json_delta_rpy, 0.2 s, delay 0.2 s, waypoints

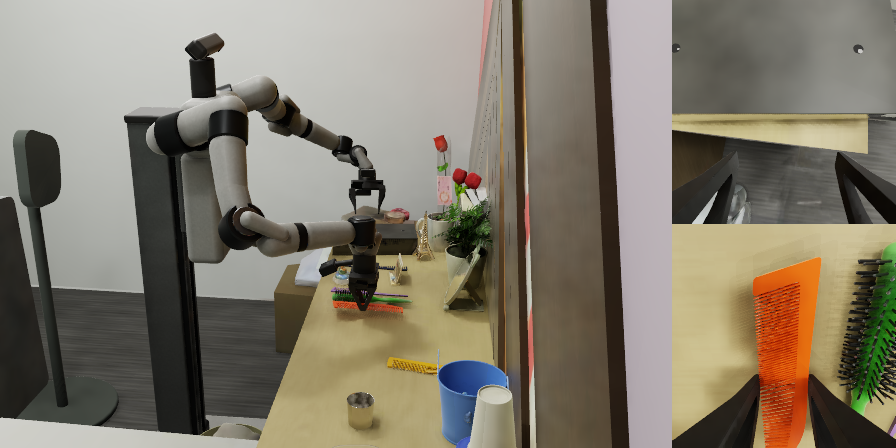R 389 -104 31, 0 -1 -100, 4 100 -1, 35. L 359 450 84, 6 -63 -77, -100 -9 0, 69. Camera 497 -1751 841, -10 93 -34, 99 11 0

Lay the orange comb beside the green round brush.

{"right": {"position": {"x": 0.0, "y": 0.0, "z": -14.0}, "rotation": {"roll": 0.1, "pitch": -0.3, "yaw": 0.1}, "grip": 0.33}, "left": {"position": {"x": 0.2, "y": 0.3, "z": -0.1}, "rotation": {"roll": -0.4, "pitch": 0.1, "yaw": -0.1}, "grip": 0.78}}
